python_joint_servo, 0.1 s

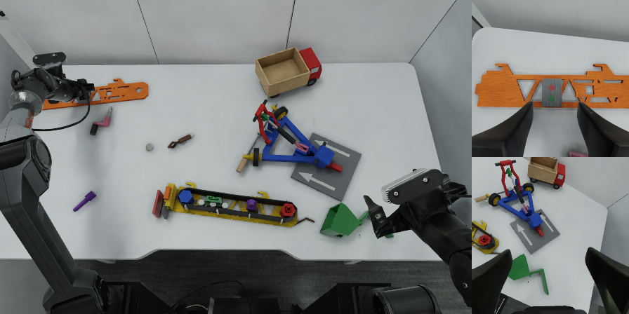R joints 9 35 -36 -1 50 -24, 196 -278 260, 71 11 -69, 41 -87 29, 90. L joints 20 131 -100 -12 34 19, 538 460 69, 50 7 -86, 13 -99 0, 54. Camera 2 -3 847, 40 2 -92, 1 -100 -2
right.servo_j([0.164, 0.612, -0.636, -0.017, 0.873, -0.423])
right.gripper.move(0.090)
left.servo_j([0.343, 2.290, -1.750, -0.208, 0.587, 0.336])
left.gripper.move(0.054)

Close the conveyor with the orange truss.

left.servo_j([0.351, 2.299, -1.767, -0.220, 0.599, 0.346])
